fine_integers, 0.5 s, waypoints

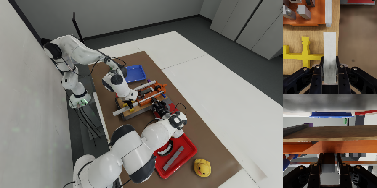R 587 -63 122, -5 100 1, -100 -5 1, 30. L 378 -49 158, 18 2 -98, 5 -100 -2, 25. Camera 245 -528 951, 26 55 -79, 90 -43 0
58723,-6295,12243,-12367,11883,12622,3038,37840,-4889,15837,-31082,-795,-2810,2475

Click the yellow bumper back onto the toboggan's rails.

59077,-6064,12328,-12292,11880,12570,0,37822,-4843,15917,-31138,-815,-2840,4
